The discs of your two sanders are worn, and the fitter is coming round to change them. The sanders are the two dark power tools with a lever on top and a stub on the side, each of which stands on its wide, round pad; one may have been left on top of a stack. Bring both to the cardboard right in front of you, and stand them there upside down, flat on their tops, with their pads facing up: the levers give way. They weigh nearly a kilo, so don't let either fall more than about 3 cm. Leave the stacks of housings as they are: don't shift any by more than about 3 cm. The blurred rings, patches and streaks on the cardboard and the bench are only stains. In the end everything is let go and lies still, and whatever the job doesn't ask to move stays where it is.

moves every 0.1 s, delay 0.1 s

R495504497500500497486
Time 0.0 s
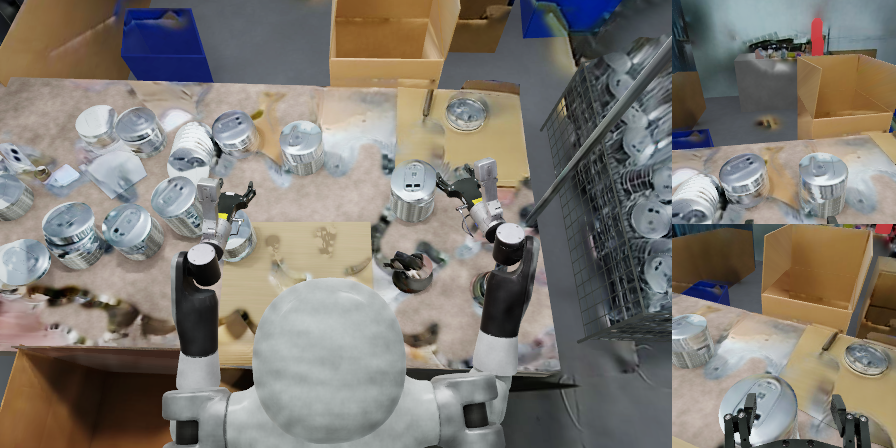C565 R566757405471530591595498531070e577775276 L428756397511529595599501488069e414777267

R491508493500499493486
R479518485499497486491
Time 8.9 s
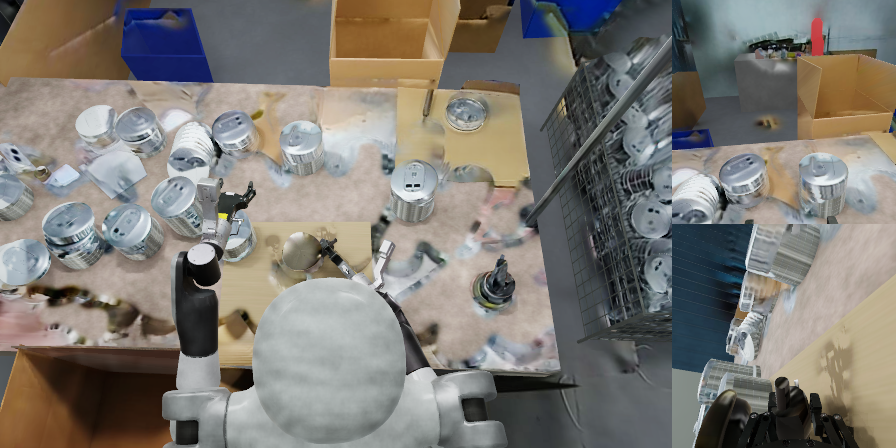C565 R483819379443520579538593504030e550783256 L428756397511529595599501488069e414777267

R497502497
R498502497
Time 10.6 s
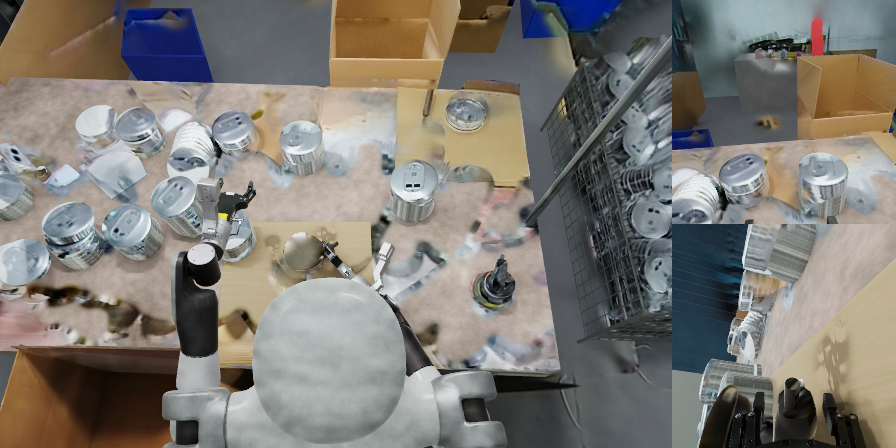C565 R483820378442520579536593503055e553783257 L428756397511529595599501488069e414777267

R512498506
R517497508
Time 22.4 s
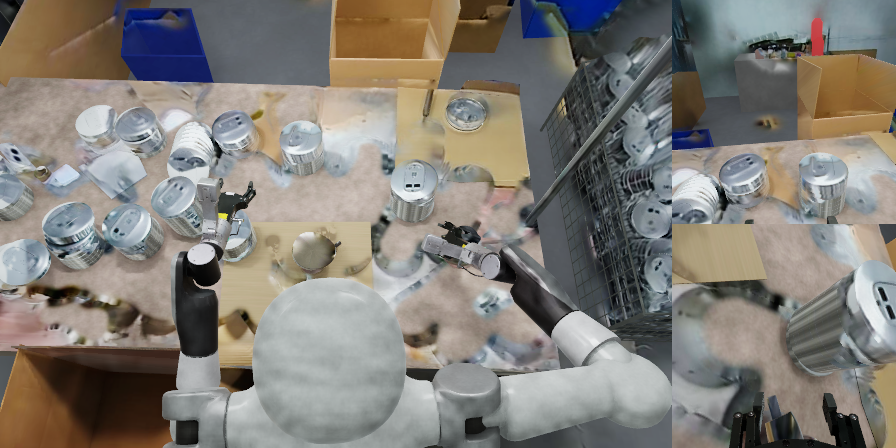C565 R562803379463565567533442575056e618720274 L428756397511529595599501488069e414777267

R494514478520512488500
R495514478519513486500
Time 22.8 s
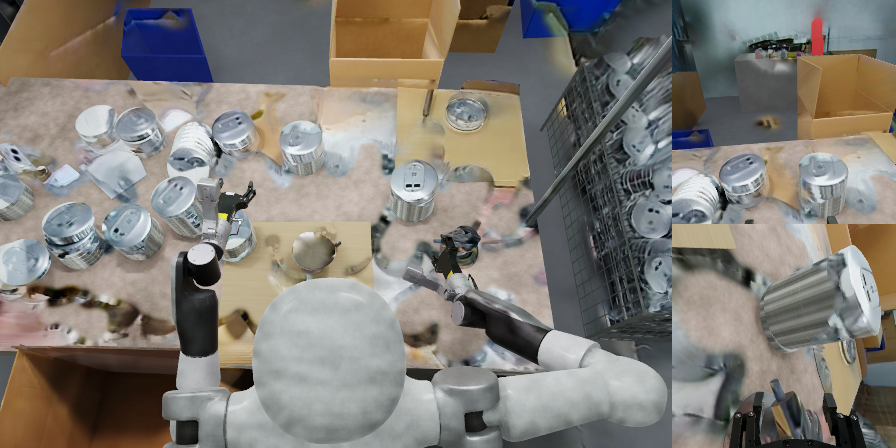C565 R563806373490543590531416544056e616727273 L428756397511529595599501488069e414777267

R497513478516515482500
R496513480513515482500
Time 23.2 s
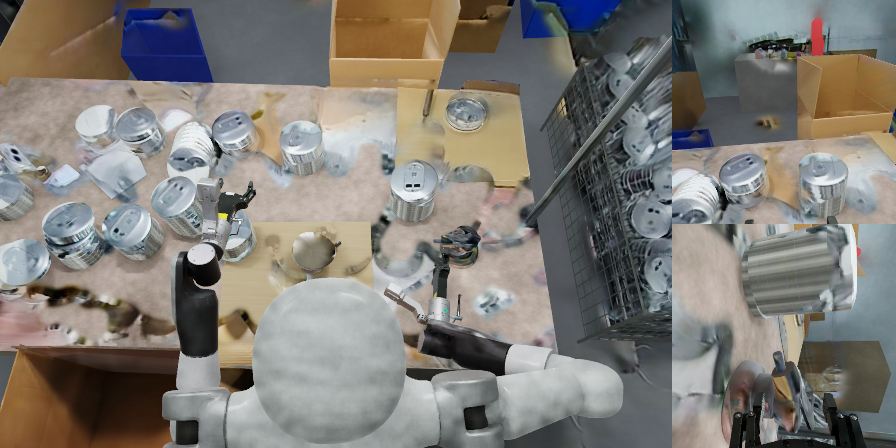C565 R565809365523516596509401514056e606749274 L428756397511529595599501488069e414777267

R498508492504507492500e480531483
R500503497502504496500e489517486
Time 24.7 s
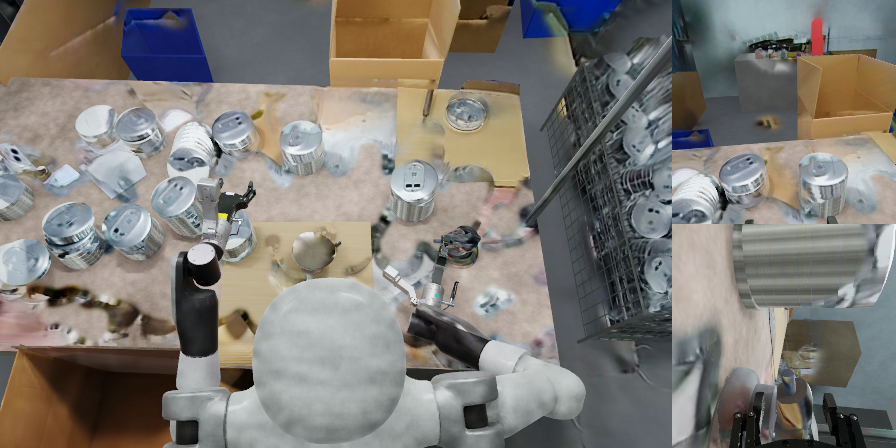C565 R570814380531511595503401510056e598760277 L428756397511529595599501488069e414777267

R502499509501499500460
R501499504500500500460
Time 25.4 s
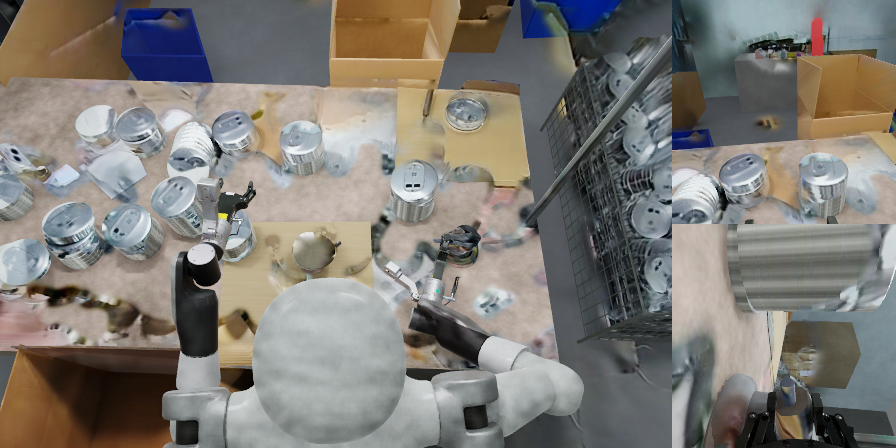C565 R570814382530510595503401510032e598759278 L428756397511529595599501488069e414777267

R500486501
R500480502
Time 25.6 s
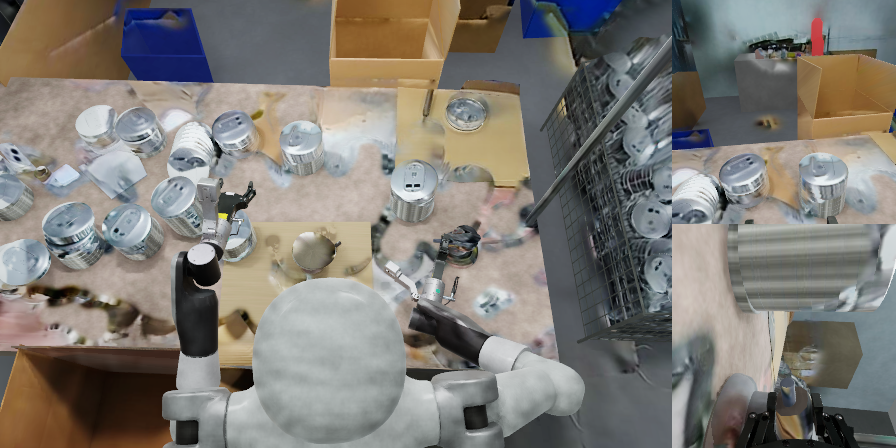C565 R570814381530512595504401511032e598759278 L428756397511529595599501488069e414777267

R500480503
R501482504
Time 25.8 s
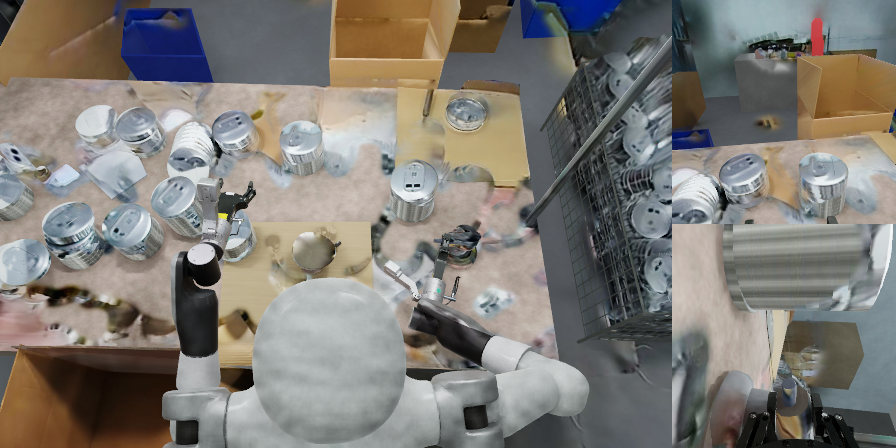C565 R570811381530513594504401512031e600757277 L428756397511529595599501488069e414777267

R501487504
R502488505
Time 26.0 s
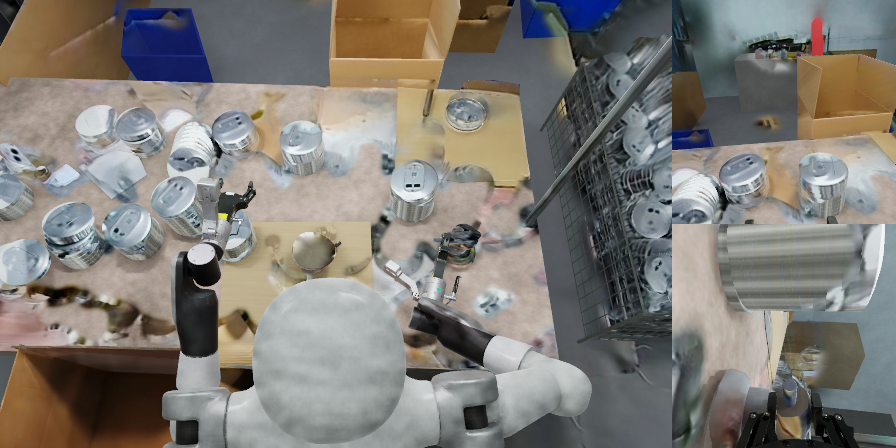C565 R570810381530513594504401512031e600757277 L428756397511529595599501488069e414777267

R501490505
R501490505
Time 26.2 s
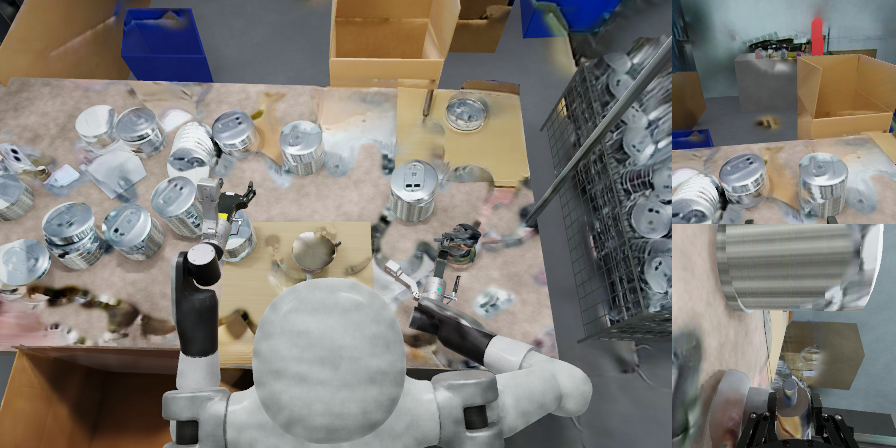C565 R570810381530513594504401513031e600756277 L428756397511529595599501488069e414777267

R501490504
R501490504
R501492504
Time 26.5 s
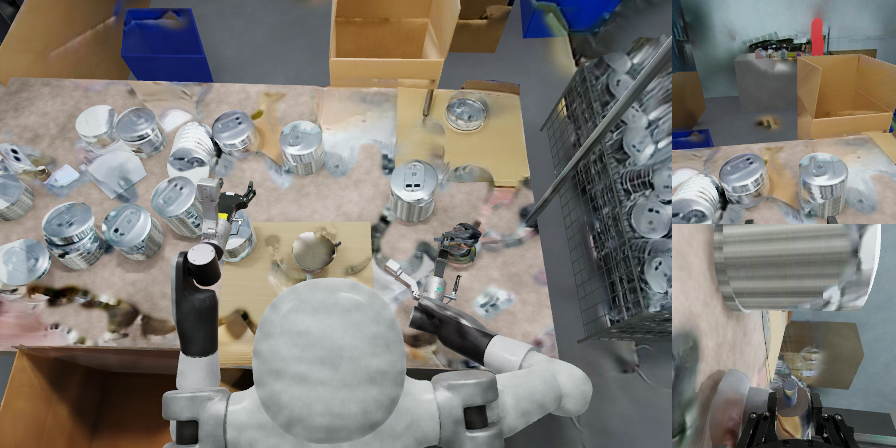C565 R570809381530512595504401511031e600756278 L428756397511529595599501488069e414777267

R501495502
R501497501
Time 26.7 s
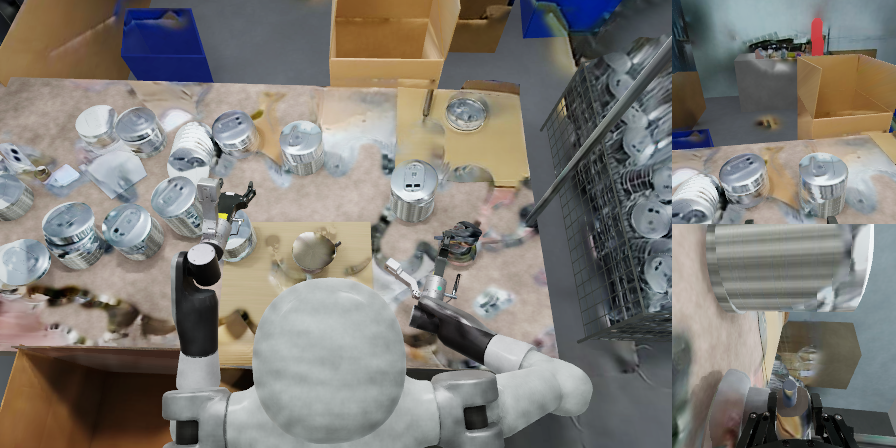C565 R570808382530511595504401510031e601756278 L428756397511529595599501488069e414777267

hold
hold
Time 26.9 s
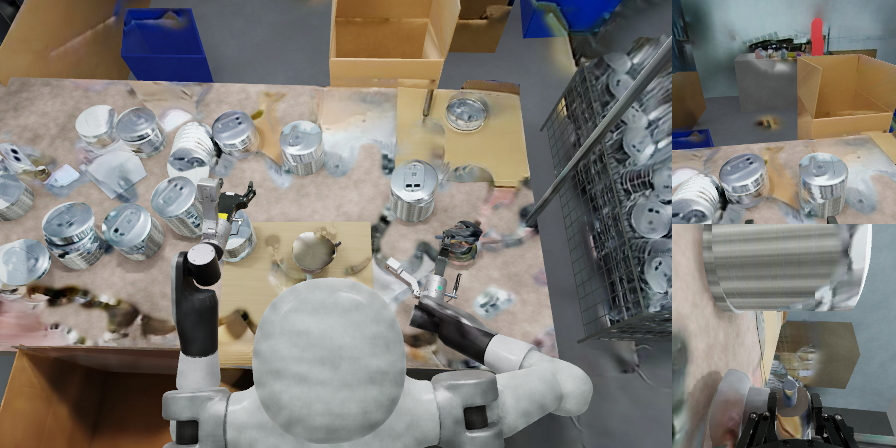C565 R570808382530511595503401510031e601756278 L428756397511529595599501488069e414777267

hold
R496497498501499504490
R493495495502497507490
R485491489504494516490
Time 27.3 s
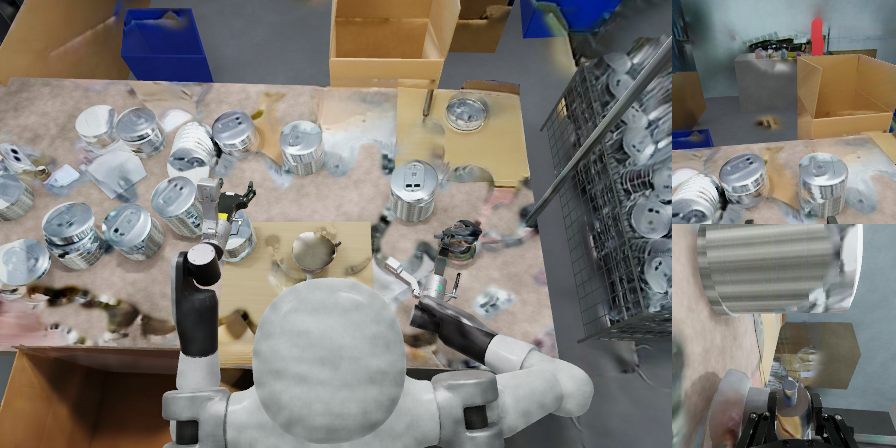C565 R568806382528510596508401508031e602755276 L428756397511529595599501488069e414777267

R480488484505492522490
R475484480505491527490
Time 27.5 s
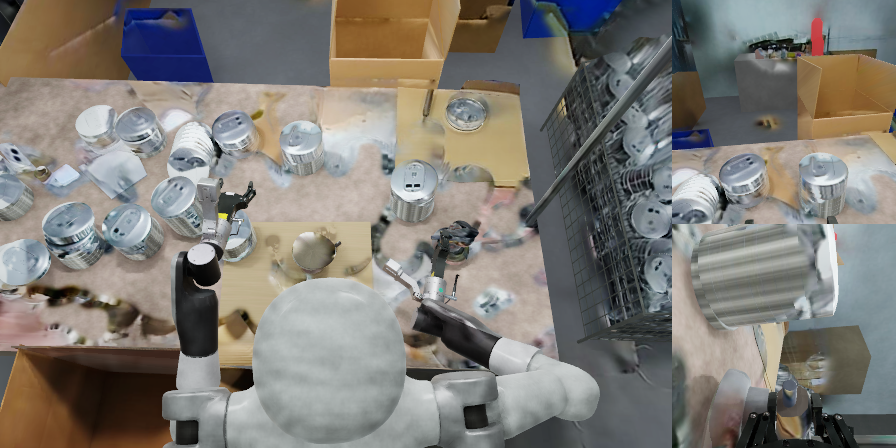C565 R565804380522511597520402506031e603754275 L428756397511529595599501488069e414777267

R474484478504490530490
R471486478502489531490
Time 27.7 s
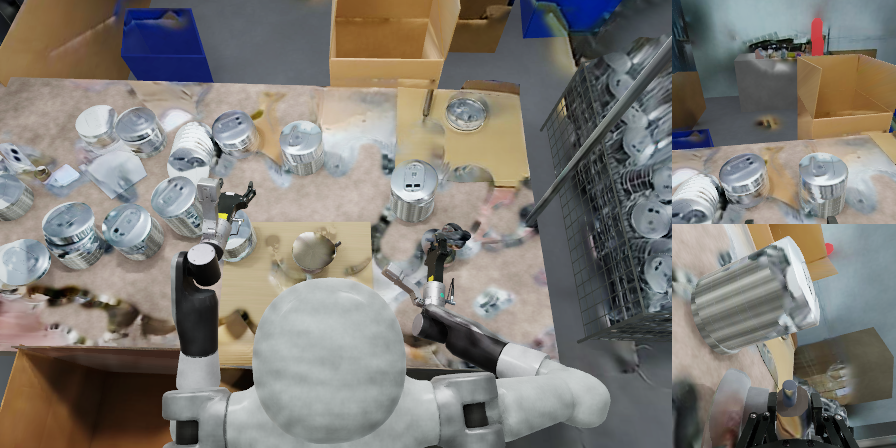C565 R558799375511511599545411505031e607750271 L428756397511529595599501488069e414777267

R471488478501489532490
R470493477499489533490e509487484
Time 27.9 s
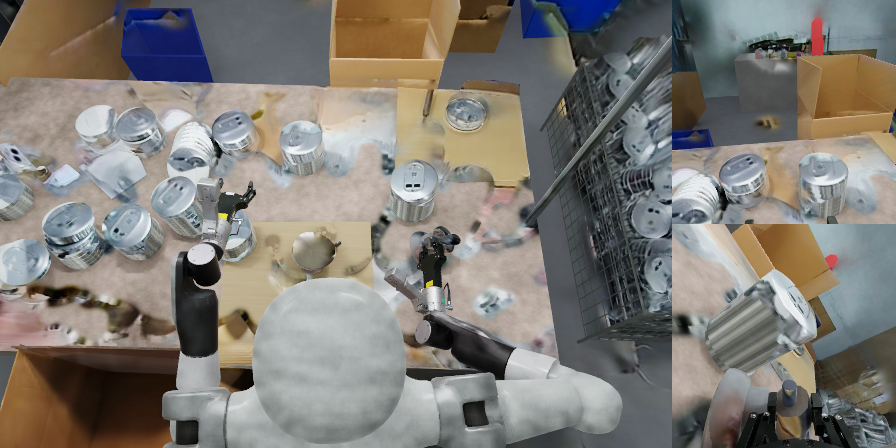C565 R554796372503511599559420508031e609747269 L428756397511529595599501488069e414777267

R469496477497489533490e506490485
R469503476495489533490
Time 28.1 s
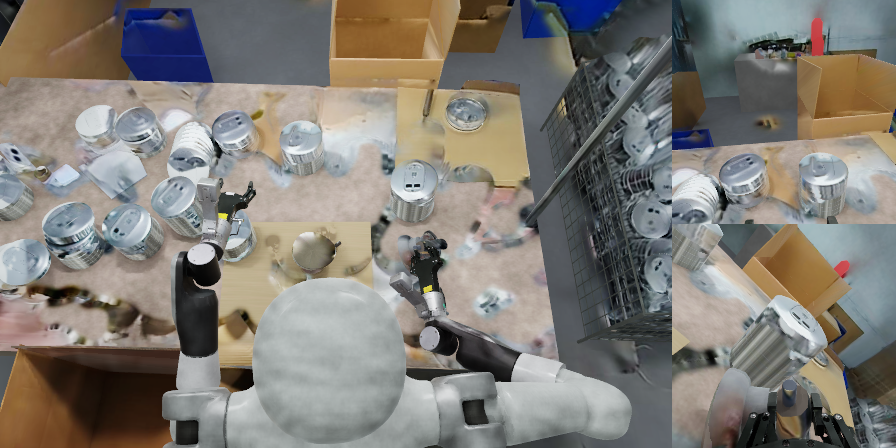C565 R548794367492512599575436514031e611744266 L428756397511529595599501488069e414777267

R468506476494489533490
R468509477492489532490
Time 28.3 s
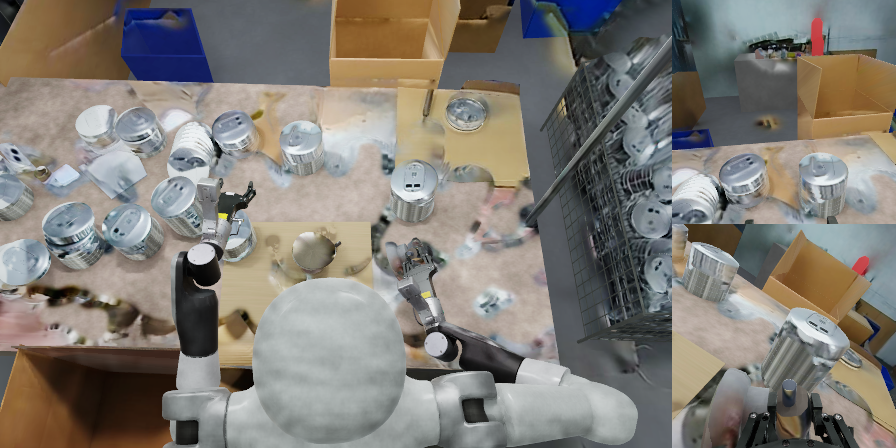C565 R542794363481512597587456522031e612743264 L428756397511529595599501488069e414777267

R467512476490488532490
R468515475488489532490
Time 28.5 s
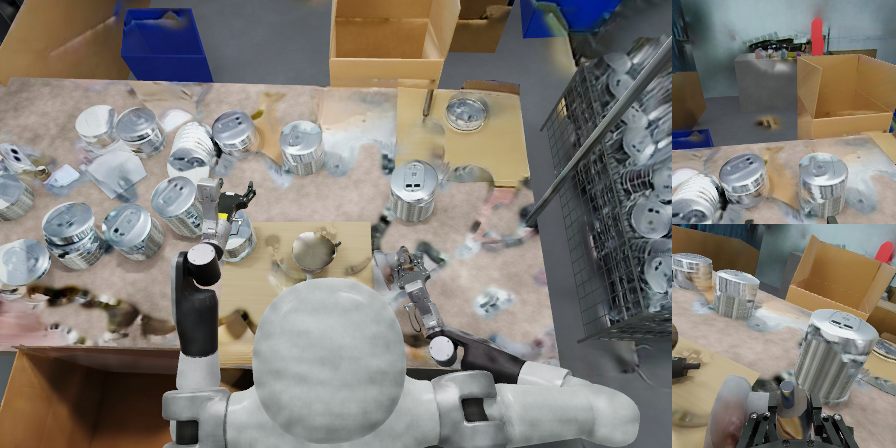C565 R534797357468514594593484534030e612742263 L428756397511529595599501488069e414777267

R467514476487489531490
R466513476486489531490
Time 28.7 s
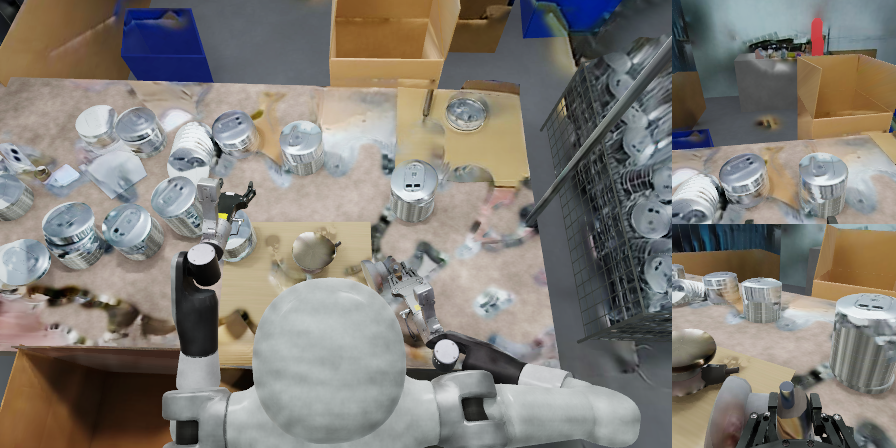C565 R530799354461515591592502540030e612743263 L428756397511529595599501488069e414777267

R466512476485490531490
R467511477483490530490
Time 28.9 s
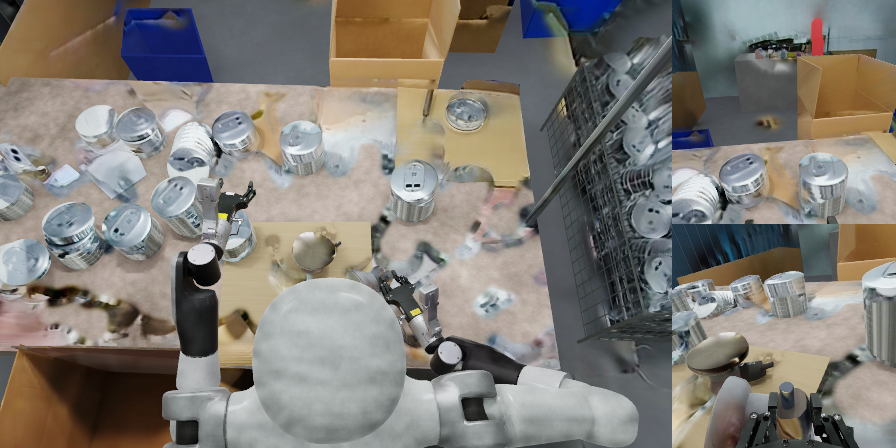C565 R522803348448516584583532545030e611744263 L428756397511529595599501488069e414777267

R466509478482490529490
R466508478482490527490e493512495
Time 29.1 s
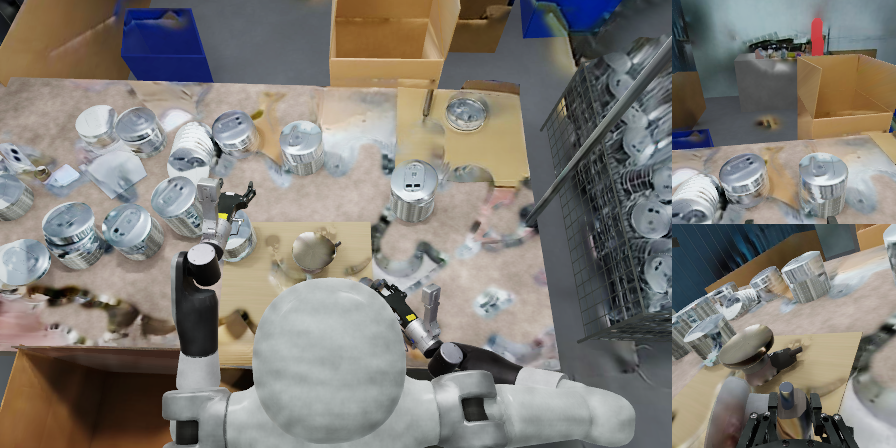C565 R516806343440517578572554544030e611746263 L428756397511529595599501488069e414777267

R465510477480490527490e492515494
R467512477478491526490
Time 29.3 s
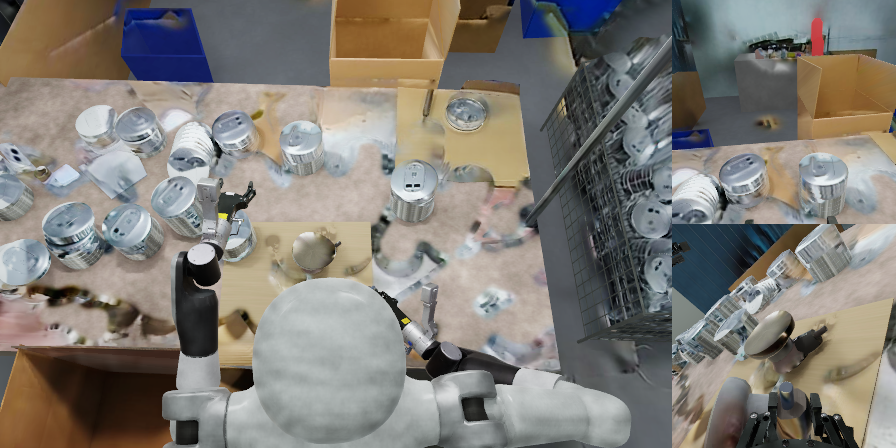C565 R511808340433518572561568541030e610747262 L428756397511529595599501488069e414777267

R468514478478491524490
R472513483481493519490
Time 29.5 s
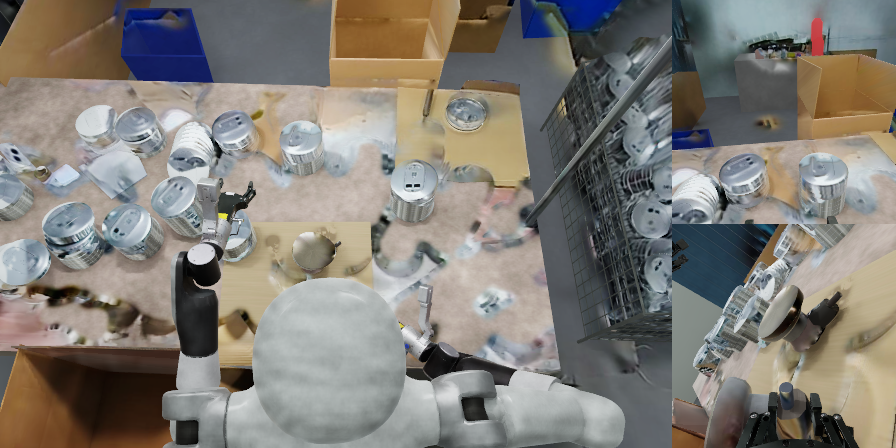C565 R505812335425518564547583531030e608750262 L428756397511529595599501488069e414777267

R476512486484494515490
R484508491491497510490
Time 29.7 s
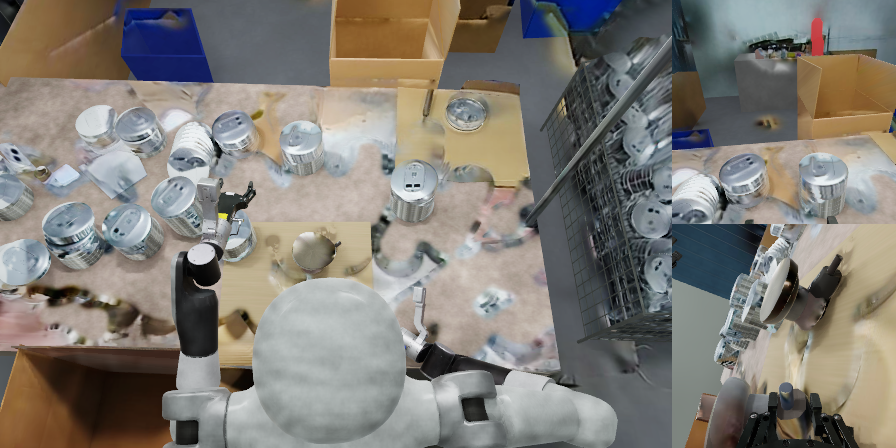C565 R501816331421519558537591520030e606753262 L428756397511529595599501488069e414777267

R490505495496499506490
R494501497498500505490
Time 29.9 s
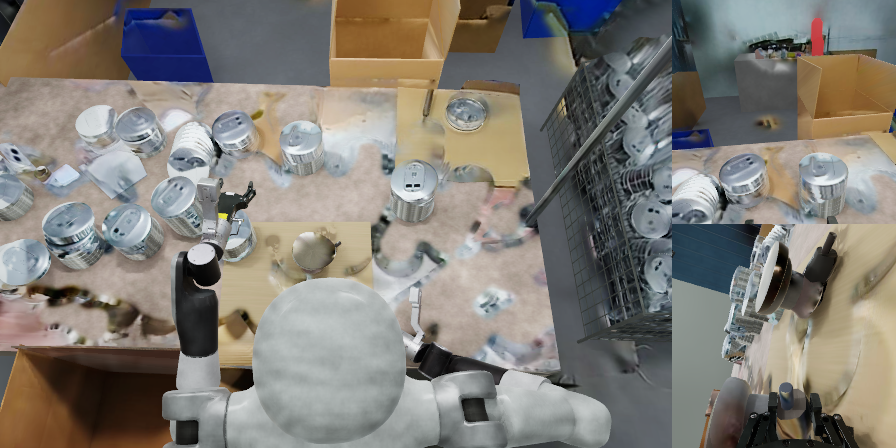C565 R499818330419519555533593516030e605755262 L428756397511529595599501488069e414777267

R495499497499500504490
R496498497
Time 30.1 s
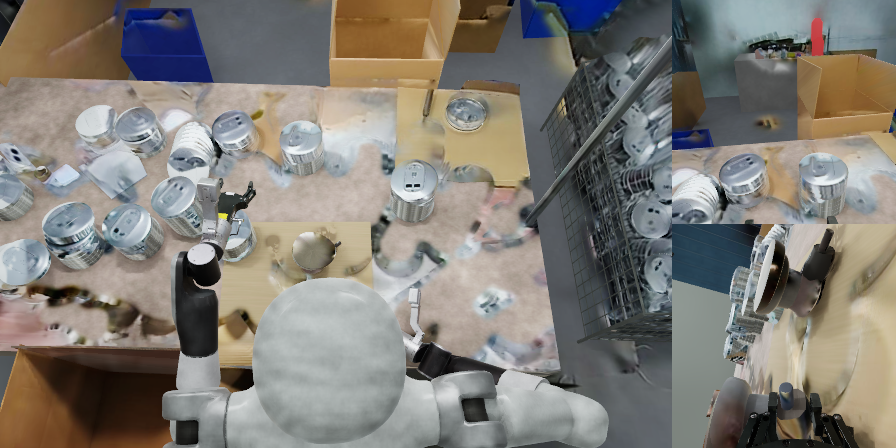C565 R498819330419518555531594515030e604756262 L428756397511529595599501488069e414777267

R496498497
R497498497
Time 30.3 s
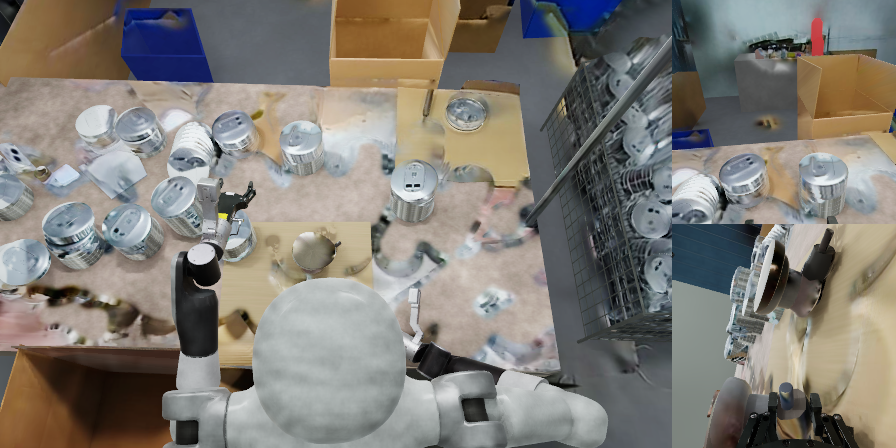C565 R498819330419518555531594515030e604756262 L428756397511529595599501488069e414777267

R497498497
R497497498
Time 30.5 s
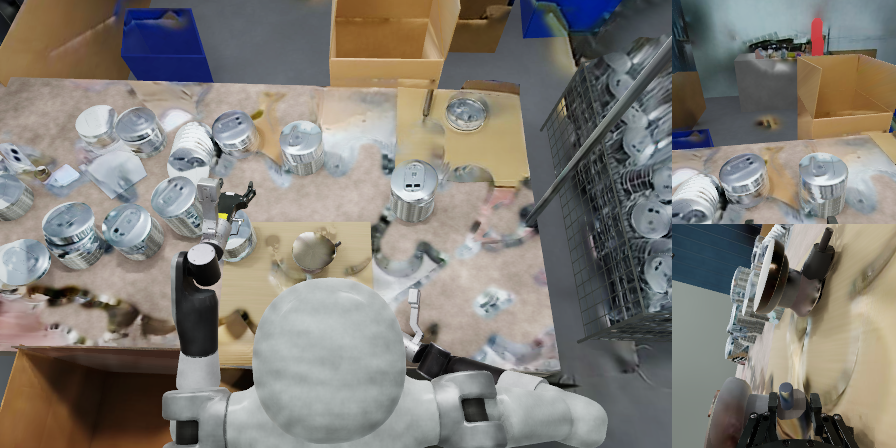C565 R498819330418518555531594515030e604756262 L428756397511529595599501488069e414777267

R498497499
R499498499
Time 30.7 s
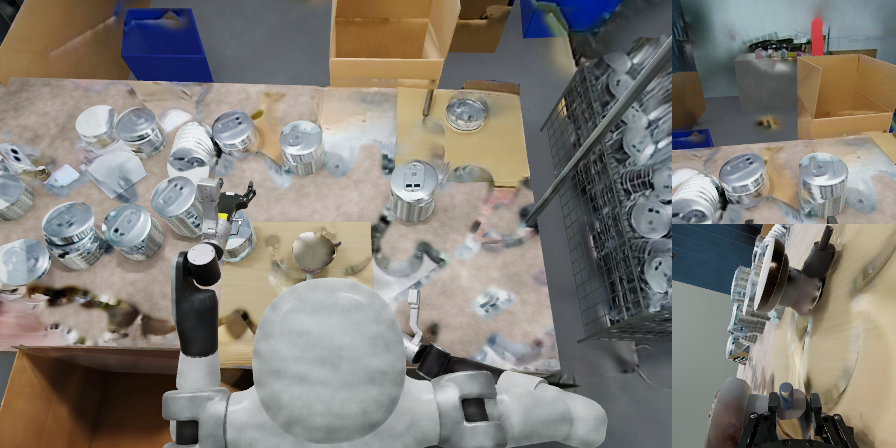C565 R498819330418517555530594515030e604756262 L428756397511529595599501488069e414777267

R499498499
hold
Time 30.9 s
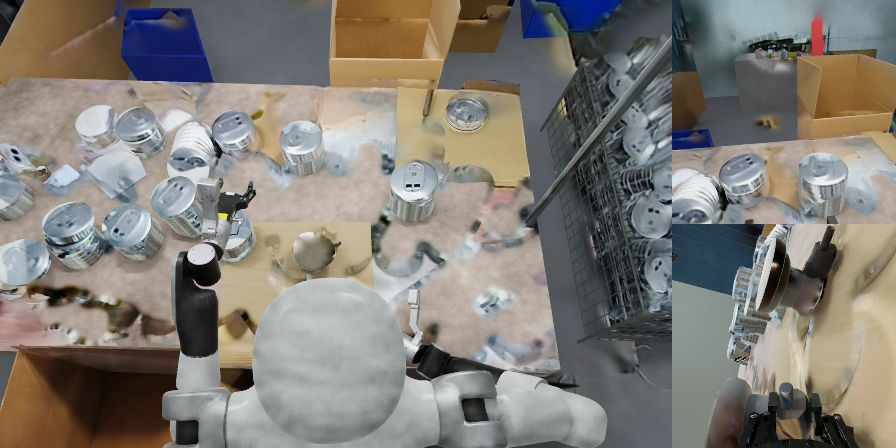C565 R498819330418517555530594515030e604756262 L428756397511529595599501488069e414777267

hold
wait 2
R500500500500500500527
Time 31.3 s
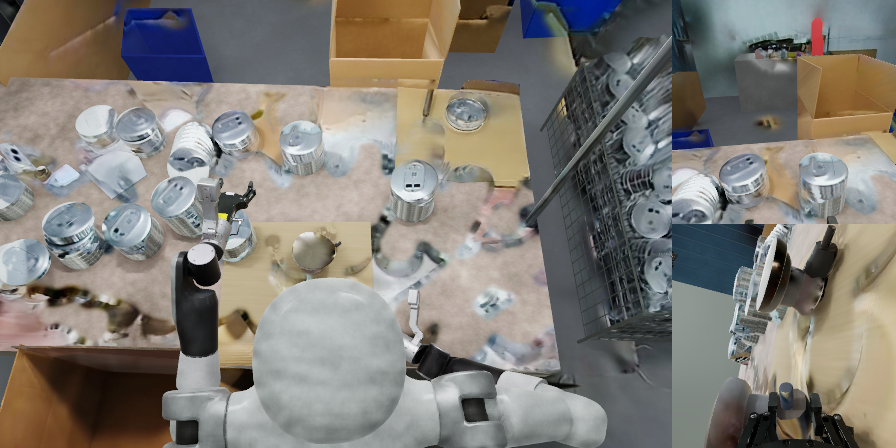C565 R497819330418517555529594515030e604756262 L428756397511529595599501488069e414777267

R500500500500500500527
R501501500500500499523
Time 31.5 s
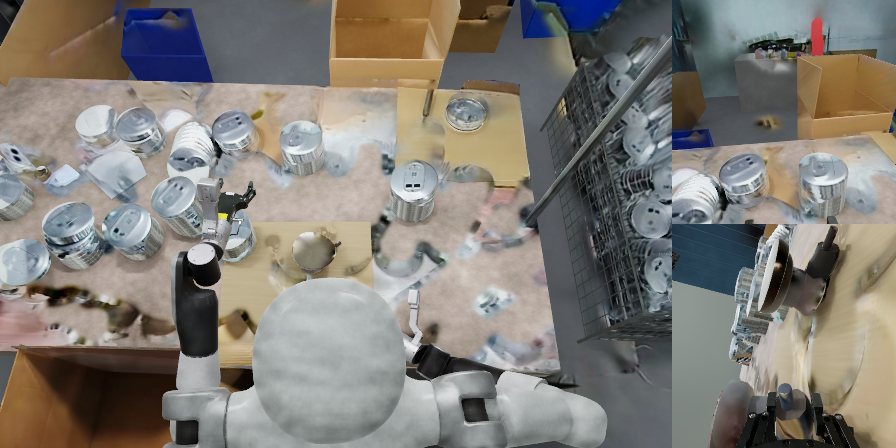C565 R497818330418516555528595515041e604756262 L428756397511529595599501488069e414777267

R503505501500500498506
R505503502
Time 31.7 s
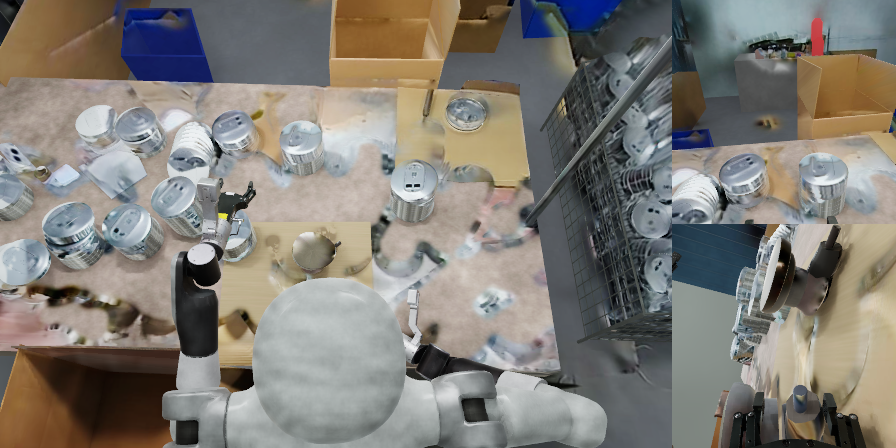C565 R497818329418516555528595515055e604756262 L428756397511529595599501488069e414777267

R507503503
R512501507
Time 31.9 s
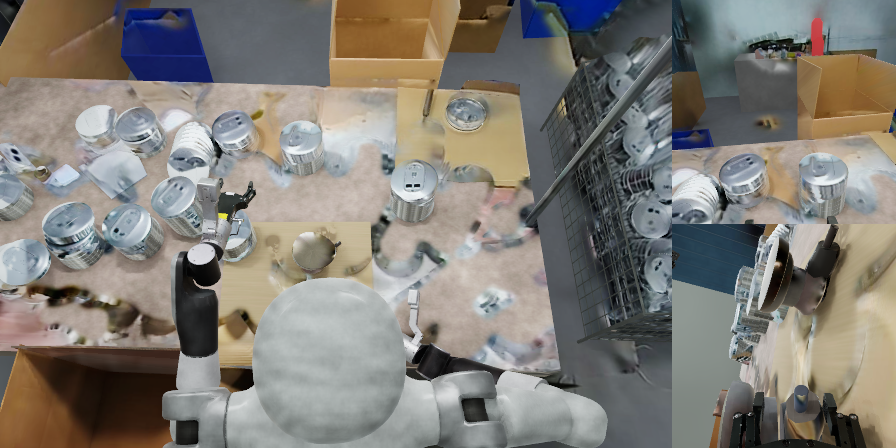C565 R498818329418516555529595515056e604756262 L428756397511529595599501488069e414777267

R516501509
R521501512
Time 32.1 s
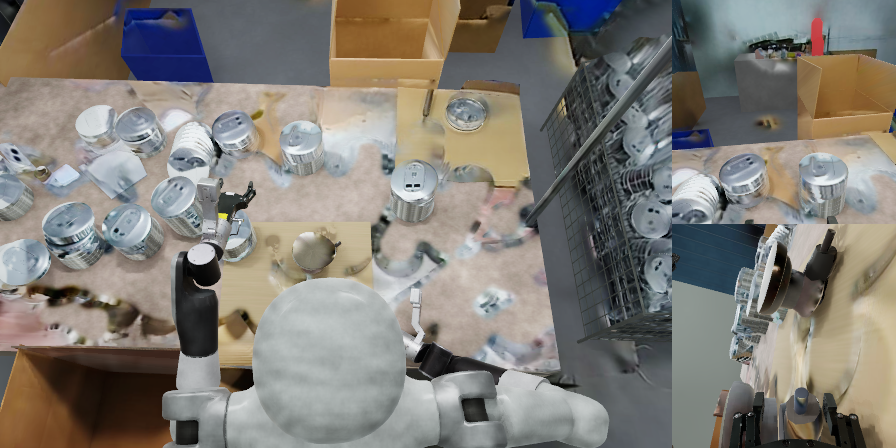C565 R501818331418516555529595515056e605755262 L428756397511529595599501488069e414777267

R523501512
R525497513
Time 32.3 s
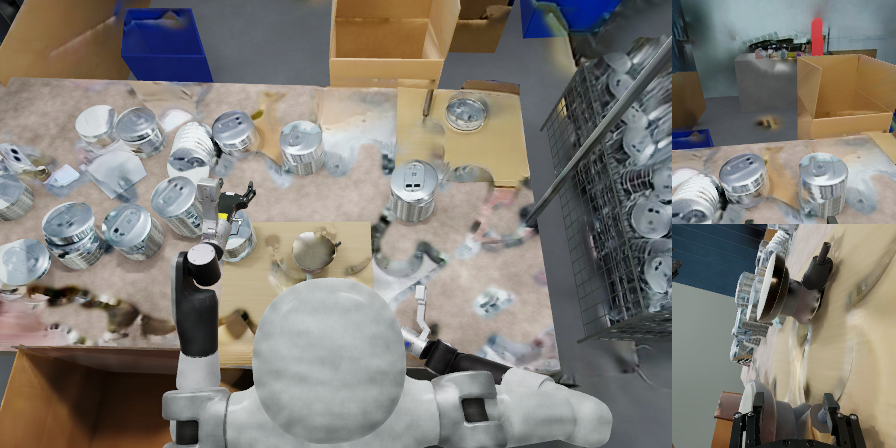C565 R503818333418516555528595515056e606753263 L428756397511529595599501488069e414777267

R526491512
R527485511
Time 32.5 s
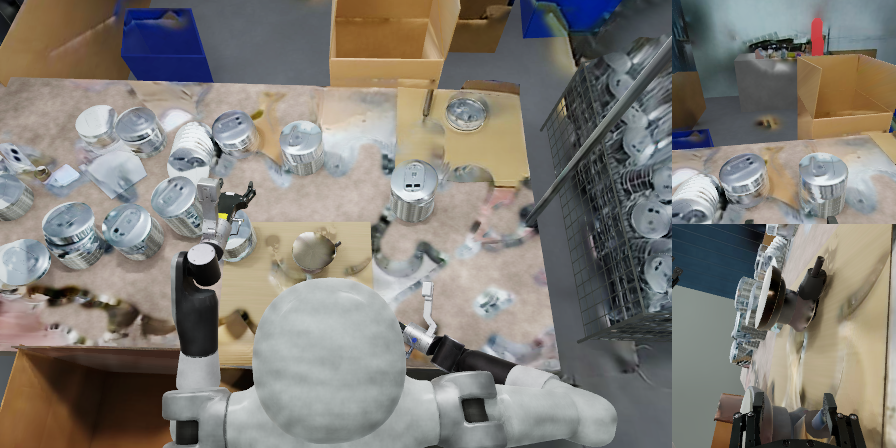C565 R508816335418516555528595515056e607751263 L428756397511529595599501488069e414777267

R527481509
R523485506
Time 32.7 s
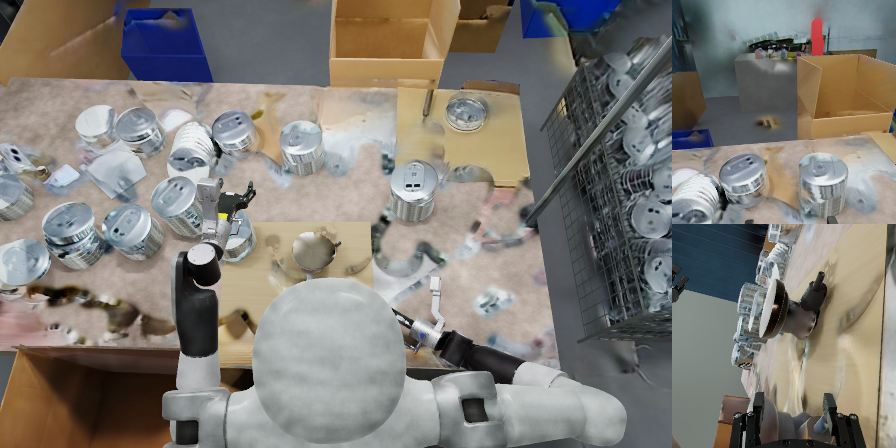C565 R513813338418516555528595515056e610747264 L428756397511529595599501488069e414777267

R519492503
R510499500
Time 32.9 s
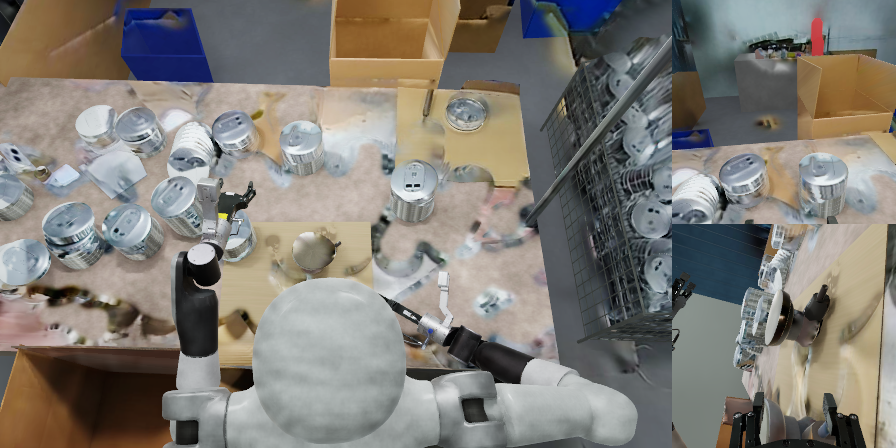C565 R517809339418516555529595516056e612743264 L428756397511529595599501488069e414777267

R504501500
R501502499
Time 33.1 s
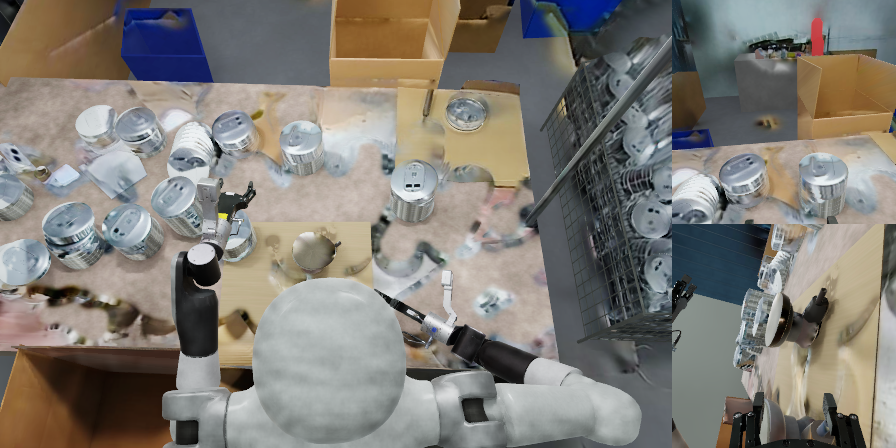C565 R519809340418516555529594516056e613741264 L428756397511529595599501488069e414777267

R501502499
R501503499
R501503500
R501502500
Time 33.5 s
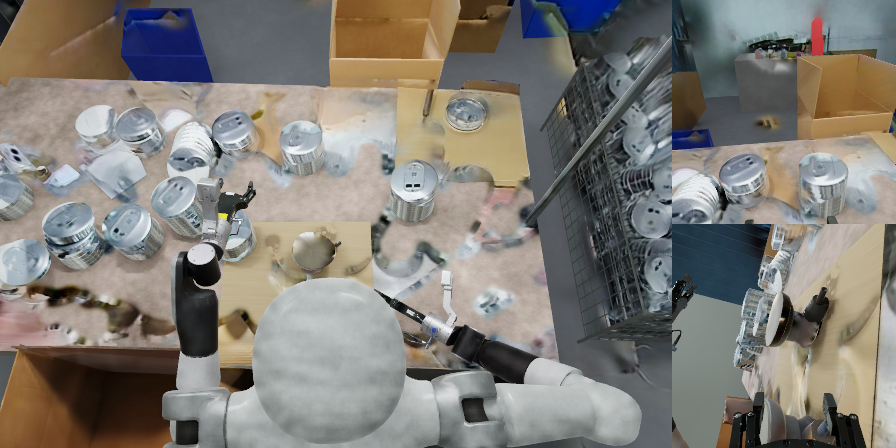C565 R518809339418516555529594516056e613741264 L428756397511529595599501488069e414777267

hold
hold
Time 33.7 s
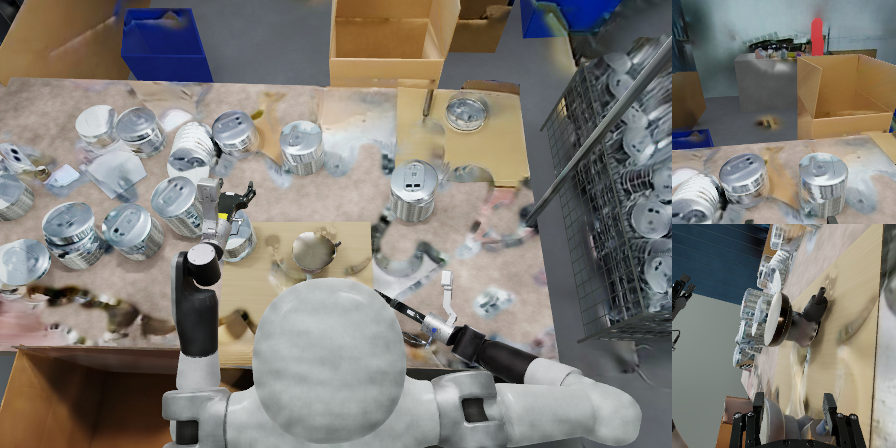C565 R519809339418516555529594515056e613741264 L428756397511529595599501488069e414777267

hold
hold
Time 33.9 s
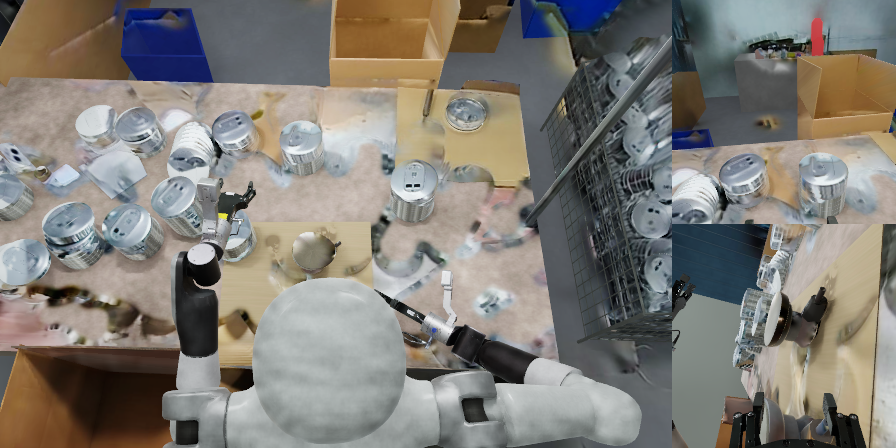C565 R519809339418516555529594515056e613741264 L428756397511529595599501488069e414777267

hold
hold
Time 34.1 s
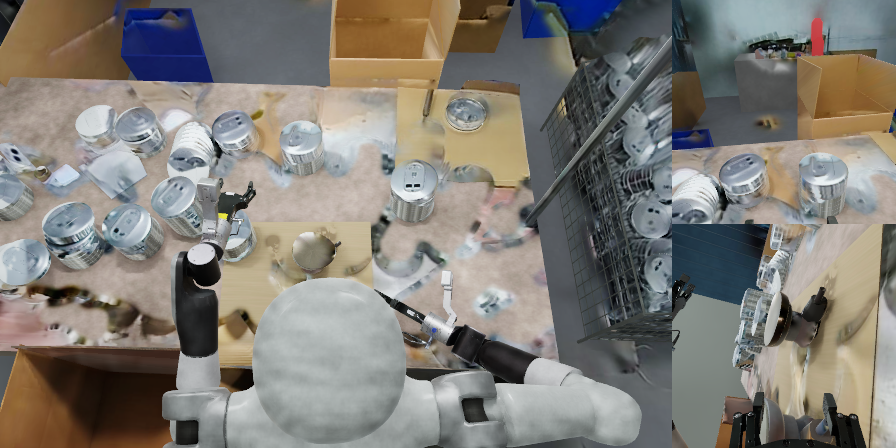C565 R519809339418516555529594515056e613741264 L428756397511529595599501488069e414777267

hold
hold
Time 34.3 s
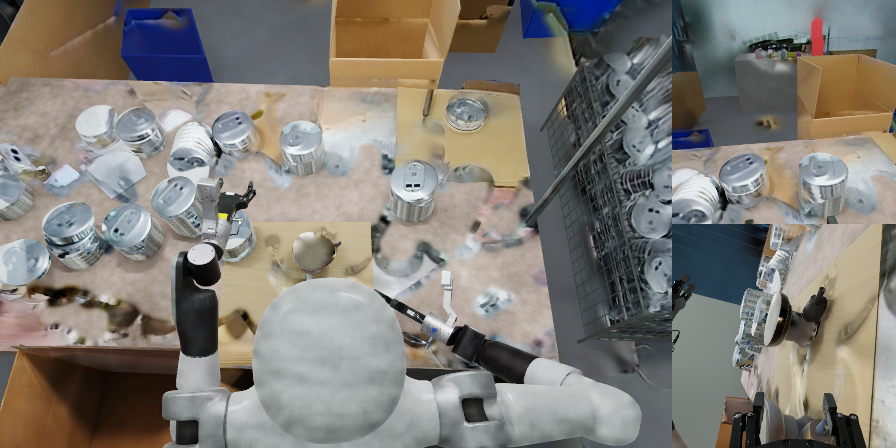C565 R519809339418516555529594515056e613741264 L428756397511529595599501488069e414777267

hold
hold
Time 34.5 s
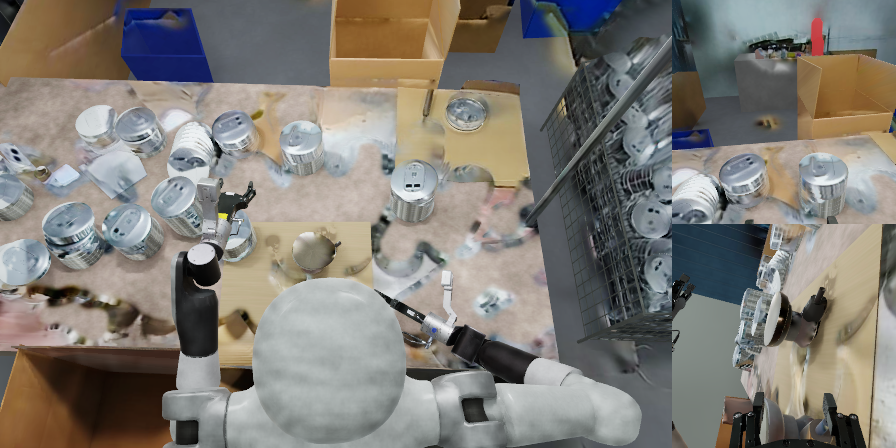C565 R519809339418516555529594515056e613741264 L428756397511529595599501488069e414777267

hold
hold
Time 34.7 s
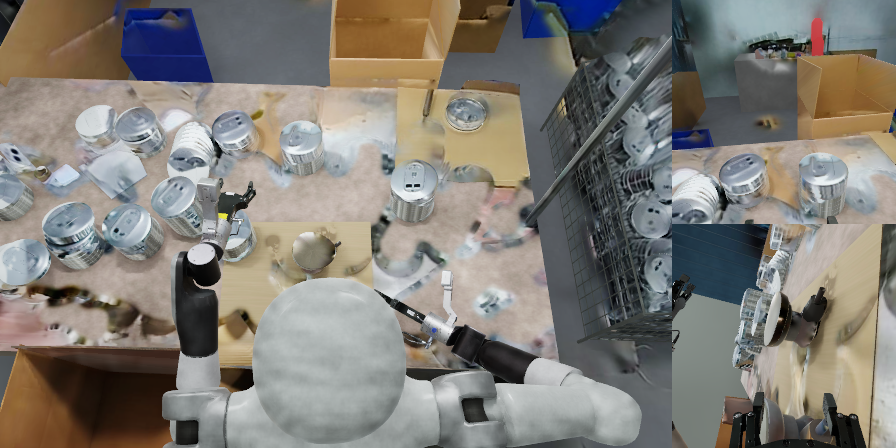C565 R519809339418516555529594515056e613741264 L428756397511529595599501488069e414777267

done
